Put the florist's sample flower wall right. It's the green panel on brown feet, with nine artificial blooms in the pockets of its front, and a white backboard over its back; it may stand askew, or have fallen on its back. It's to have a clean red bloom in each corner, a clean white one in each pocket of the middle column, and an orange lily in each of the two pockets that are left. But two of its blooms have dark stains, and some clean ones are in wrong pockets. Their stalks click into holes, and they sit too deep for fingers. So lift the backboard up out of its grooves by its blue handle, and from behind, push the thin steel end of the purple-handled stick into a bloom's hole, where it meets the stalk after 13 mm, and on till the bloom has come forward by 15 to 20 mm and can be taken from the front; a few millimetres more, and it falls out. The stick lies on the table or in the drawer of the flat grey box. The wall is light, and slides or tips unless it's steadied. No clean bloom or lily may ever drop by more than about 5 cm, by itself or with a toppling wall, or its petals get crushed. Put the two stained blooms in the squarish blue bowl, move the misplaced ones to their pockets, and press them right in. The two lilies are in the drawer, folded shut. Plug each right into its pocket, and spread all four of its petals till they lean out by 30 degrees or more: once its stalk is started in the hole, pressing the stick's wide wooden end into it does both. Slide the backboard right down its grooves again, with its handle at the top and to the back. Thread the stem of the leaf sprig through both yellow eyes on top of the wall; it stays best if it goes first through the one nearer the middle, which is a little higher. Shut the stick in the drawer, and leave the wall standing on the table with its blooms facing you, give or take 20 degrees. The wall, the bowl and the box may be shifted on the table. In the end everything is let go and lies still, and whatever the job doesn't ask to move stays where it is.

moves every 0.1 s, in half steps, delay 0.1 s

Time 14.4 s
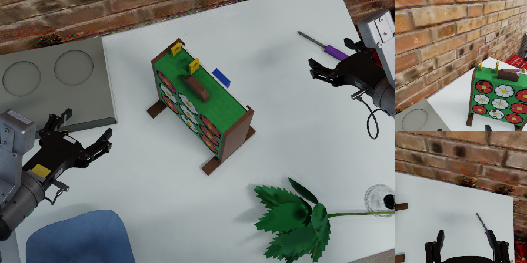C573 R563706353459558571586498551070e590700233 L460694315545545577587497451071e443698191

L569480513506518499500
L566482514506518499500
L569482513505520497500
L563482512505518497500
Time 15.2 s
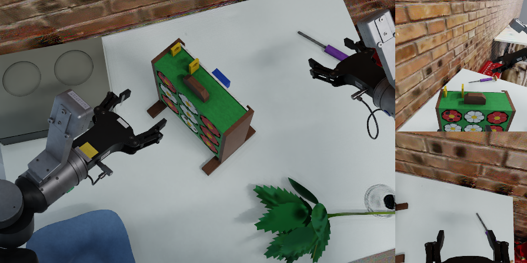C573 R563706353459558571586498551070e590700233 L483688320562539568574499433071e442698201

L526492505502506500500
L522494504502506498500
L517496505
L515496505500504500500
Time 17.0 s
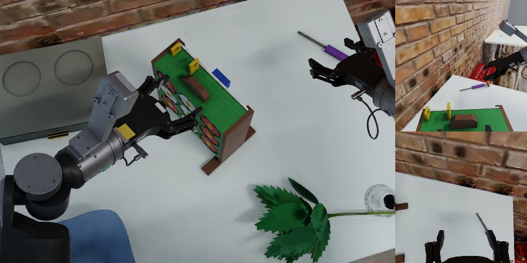C573 R563706353459558571586498551070e590700233 L496689326567538564569500427071e446699210

L518510514
L514506513
L512506512
L510504510
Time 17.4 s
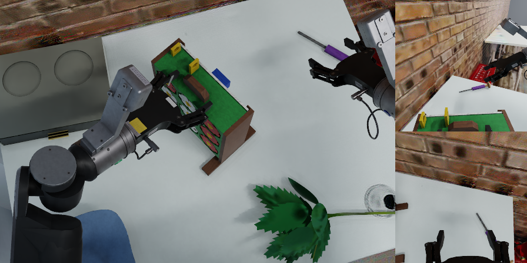C573 R563706353459558571586498551070e590700233 L501691329567538564569500427071e448699212

L508506510
L510506510
L508504510
L505502505500500500483
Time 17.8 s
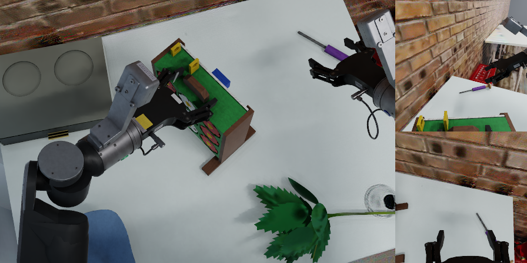C573 R563706353459558571586498551070e590700233 L503693331567538564569500427071e449699214

L500500502500500500483
L500500500500500500471e488498500
L498500500500500500480e486496499
L500500498500502500484
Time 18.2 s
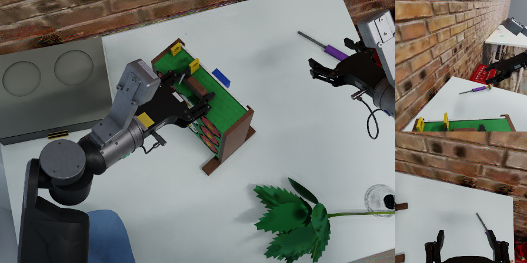C573 R563706353459558571586498551070e590700233 L503693331567537564569500427052e449699214

L500500500500500500484
L500500500500500500484
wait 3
R484500487503484507500 L500494500
R468500476506470511500 L500488500
R473508471506468511500 L502484498500508500490
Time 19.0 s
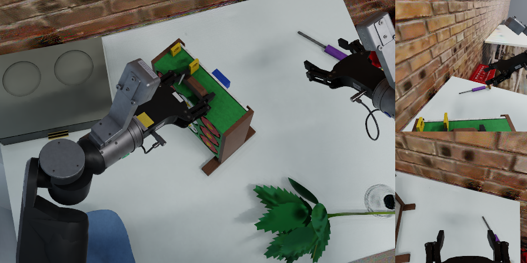C573 R560705352454555569583500556070e591700232 L503693331567538563569500427052e448698214

R469506470506466513500 L505482497502514500490
R471508470504466511494 L505484497504524499490
R471506472506466511494 L507486495504532499490
R469504472506466513494 L504488499502534500490
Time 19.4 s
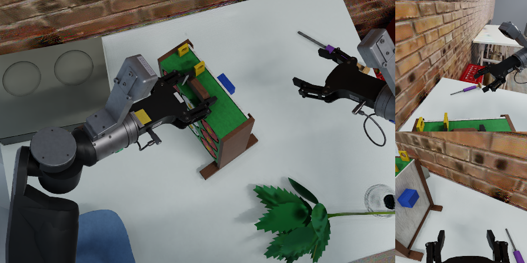C573 R552706345430545555563504577067e596698231 L505692329576538553558499418052e444696219

R467506471506466513500e550478513 L504488499502534500490
R467504471506466511500e558472519 L506488499504534501490
R471514468504464509500 L506490499504534501490e455452557
R467508469504464511500 L507488497502536498490e454446559
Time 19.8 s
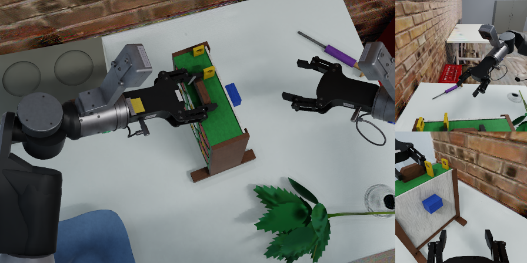C573 R544705338413535536540505591063e603694235 L507691328587538532535499406052e437690229

R466504473506466511500e528480538 L500494498502536502490
R466500475508468514494e531476540 L502494500502530500490
R472508474504470509494 L508488501502524498490
R481506484503478507500 L508488501502516498490e482460533
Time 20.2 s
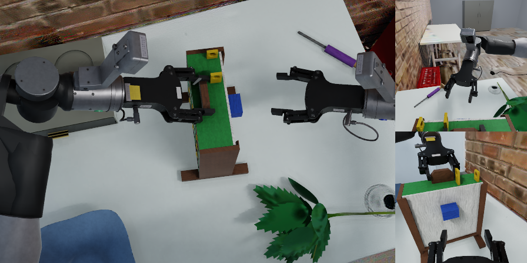C573 R537706331404524515516503599059e608691242 L508692326592538510511499401052e432681239

R483500491503484505500e517482530 L502494502502508500490
R484500489503484505500e527474529 L497498504502504500490
R488504488502486502500 L502494500502504498490e484478511
R492504490502488502500 L504492501502504498490e479472512
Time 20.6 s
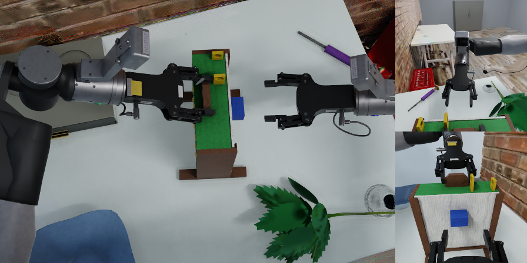C573 R533706329402520504504501600057e610688247 L508692326592538505506499400052e430677243

R491500492503490505500e520478524 L498496502
R493504495502492502500 L497496504502502500490
R496506497 L500498502
Re520478512 L502502502e482478507
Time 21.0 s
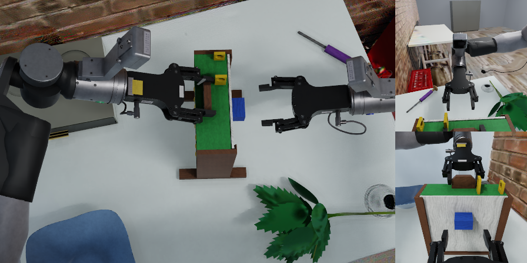C573 R531706327402517497497500600057e613685251 L508692326592538503503500400052e428673244

Re528472513 L502504502e478472508
R504506499 L496504501
L496504501
L496502501
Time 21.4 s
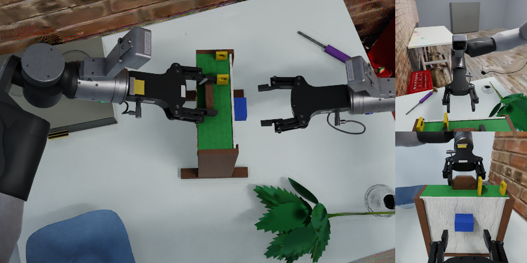C573 R531706327402517496496500600057e616682253 L509692326593537503503500400052e425670245

L496502501
L496502501
L496502501
L496502501
L498502502
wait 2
R480504498
R466508498
R461506493e502492513
R471504494e510484514
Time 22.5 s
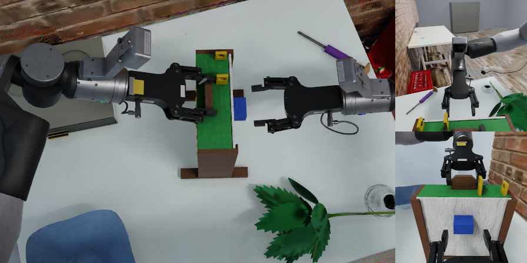C573 R527707327401517497497500600057e615682254 L509692326593537503503500400052e425670245

R481506494
R480504496
R480502496
R482502497e506488513
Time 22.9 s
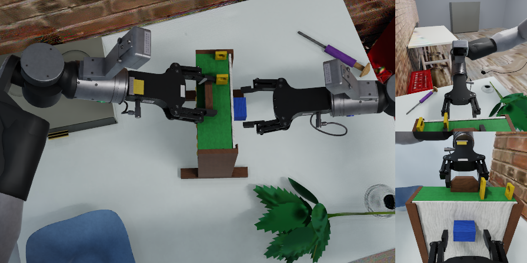C573 R523708327402517497497500600057e616680256 L509692326593537503503500400052e425670245

R484500497e509484516
R488504498
R490500498
R494500497500498500478
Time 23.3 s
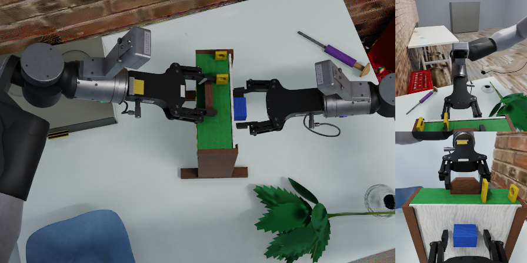C573 R521709327402517497497500600057e617679257 L509692326593537503503500400052e425670245

R498500498500498500478
R500500498500500500466e511484508
R502500498500500500477e515480509
R504500499500498498480
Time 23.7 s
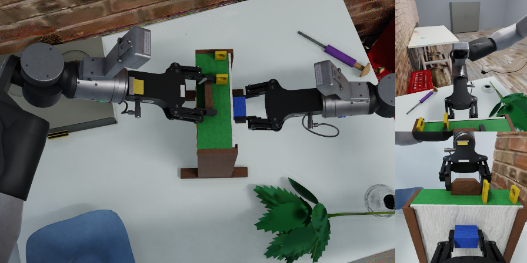C573 R520708326401517496496500600036e617678258 L509692326593537503503500400052e425670245

R502500498500498498480
R502500498500500500480
hold
hold
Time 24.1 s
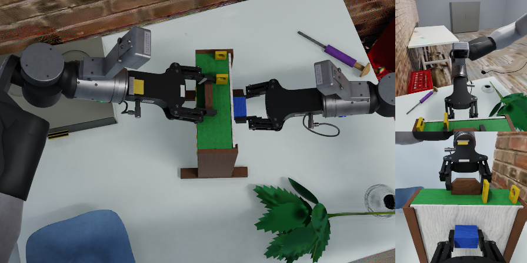C573 R520708326402517496496500600036e618677259 L509692326593537503503500400052e425670245

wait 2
R500470500
R500440500
R500424500
R500426498 Le485478505
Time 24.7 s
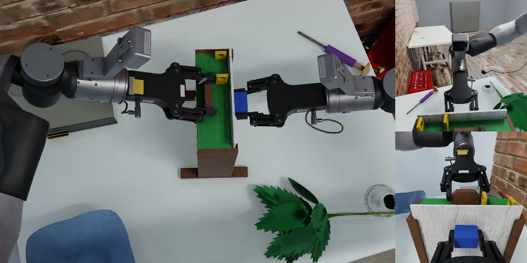C573 R520701326402517496496501600036e620674259 L509692326593537503503500400052e425669245

R500426498 Le483474505
R500426498 L498502500
R500424498 L498502498
R500424498
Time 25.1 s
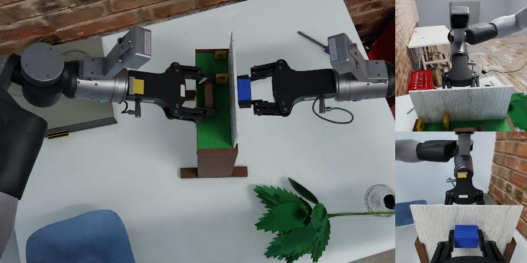C573 R520687326402517496497501600036e624668259 L509692326593538503503501400052e423666246

R498424498 Le489482504
R498424500 Le489478506
R498424498
R498424498
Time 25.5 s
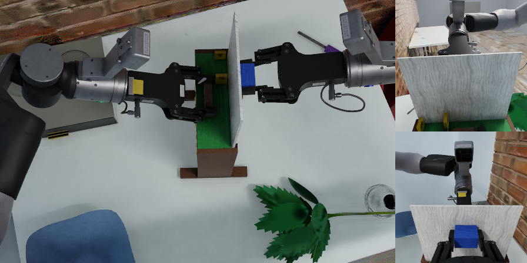C573 R520672326402517496496501600036e627663260 L509692326593537503503501400052e421664246

R516440499 L500502500498500500520
R533456500 L500502500498500500520
R544494502502498490490 L502500498498500500515e493482507
R553524502504498480490 L505496495e491478506
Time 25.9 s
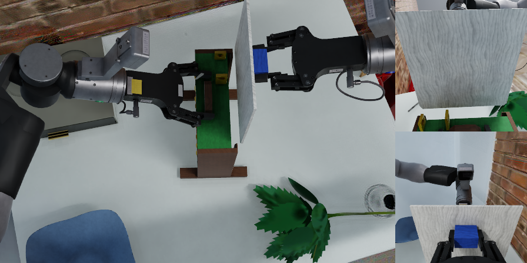C573 R525662326402518496495500600036e630658260 L508693327592538504504500400069e421663246

R546542503505498472490e519454497 L474486495
R538550501506496467490 L450472495
R524534500504498476490 L458474498
R524532502504498476490 L471484505508500500500
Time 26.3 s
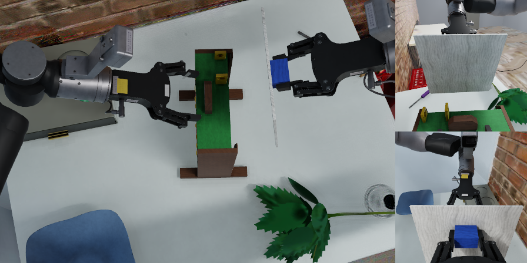C573 R533670326407537495493498600036e633651260 L501691326592539503504500400070e417659246

R533550500504496466490 L473490505514502499500
R536552501505494464490 L481502513522498502500e485484493
R536552501507494463490 L492514519530496504500e487488493
R536552503507496463490e500480510 L502520513529500506500
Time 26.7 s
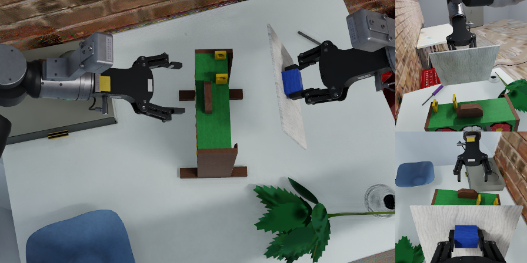C573 R541681326419559494489496599036e633648261 L496691329591540511505514401070e415658244

R535550500507496465490e500480510 L504520513529500506500
R536550501507494463490 L506520513530500504495
R535550498507494463490 L506520513528500503495
R529550497507494465490 L506522513528498503495
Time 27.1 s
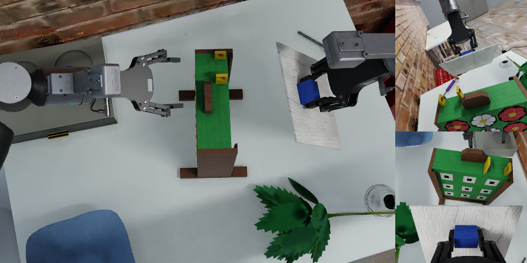C573 R550693327439579495485495599036e633646263 L495696334589541521505538408068e414659242

R529552497505494464490 L503522515530498504500
R529552497504494466490 L504522513529500506500
R527552497506494467490e490492519 L505522515528498503500
R529554497505494464490e492484523 L505522515528498503500
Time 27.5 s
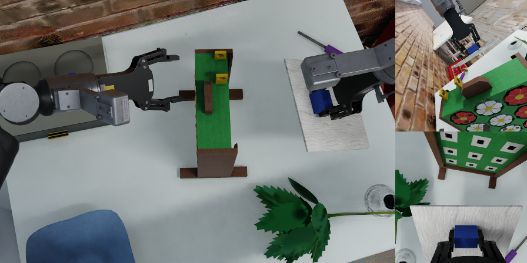C573 R557705327463593497481496598036e631647266 L494701338586539532504559419065e414661241

R535552500507494463490 L506524513528498503500
R532550502507494463490 L507512507516500501500
R529552497505492464490 L509504498
R531550500507492463490 L510496500
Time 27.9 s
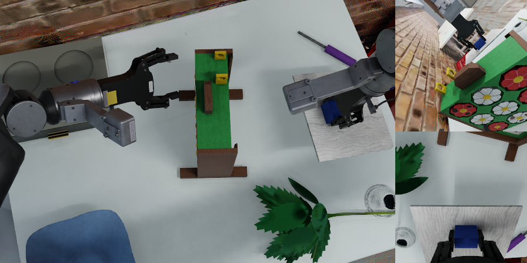C573 R565716327487599500477497597036e629645270 L493705341585536539503571430064e415663240

R530550502507494463490 L510496500
R517556487503494474490 L508496500
R506556479501496484490 L509496498
R502550476500498490490 L509496498
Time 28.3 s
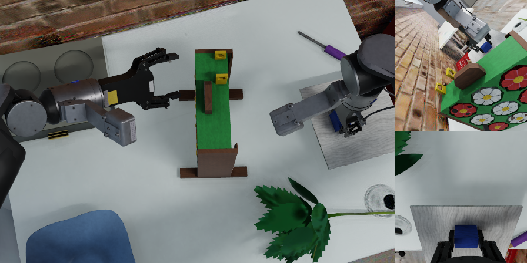C573 R572729326513599505473499596036e625643276 L493705341585536539503571430064e415663240

R496542479e492496511 L509496498
R495534485e494490511 L509496498
R498524491 L509496498
R497520493 L506496499
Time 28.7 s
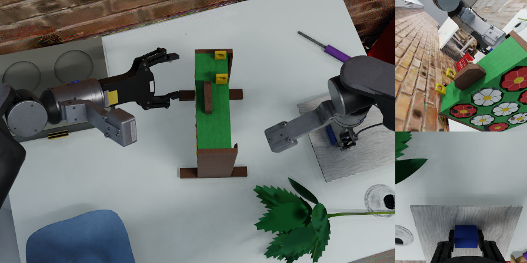C573 R572737323516599504472500596036e623644278 L494705340585536539503571430064e415663240

R497514493 L504498499
R497512495
R496514499e494492509
R496514497e494490511
